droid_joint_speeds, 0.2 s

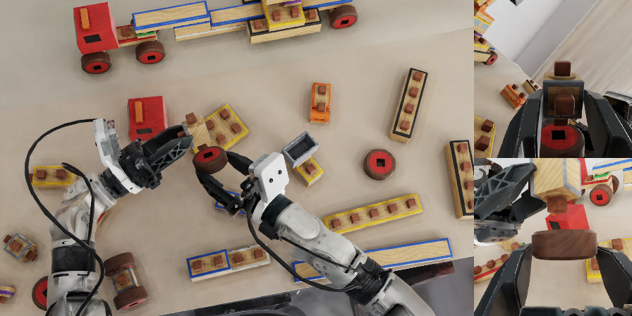R joints -28 -30 35 -13 56 13 -9, 336 24 98, 70 70 -14, 63 -70 -33, 51. L joints -44 33 -12 35 -67 29 -60, 372 64 144, 42 -87 25, -74 -17 65, 31. Camera 70 17 929, 31 -3 -95, -10 -100 0

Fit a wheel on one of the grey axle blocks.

[0.00, 0.00, 0.00, 0.00, 0.00, 0.00, 0.00, 0.87, 0.00, 0.00, 0.00, -0.02, -0.01, 0.01, 0.01, 1.00]
